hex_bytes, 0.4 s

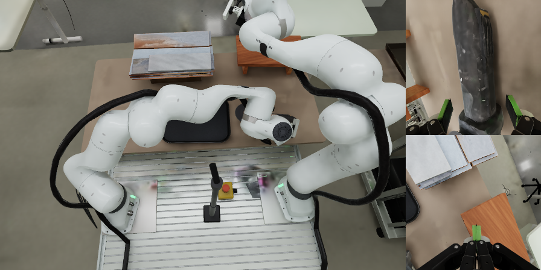R 165 772 834, -13 91 39, 39 -32 86, 0. L 285 1012 546, 7 82 57, -11 58 -81, 88. Camera 1069, -1 91 42, 100 2 0

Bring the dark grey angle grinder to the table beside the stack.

800800800800800800FFF80480590A7EA7F3805760
